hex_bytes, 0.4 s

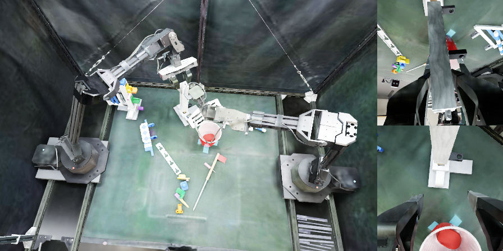R 41 843 442, -35 82 45, 79 -1 62, 60. L -8 761 506, 24 87 -43, 87 0 49, 25. Camera 984, 1 91 42, 100 -1 0

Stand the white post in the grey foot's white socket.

80080080080080080001F8008027FE8087FF7FDFFF
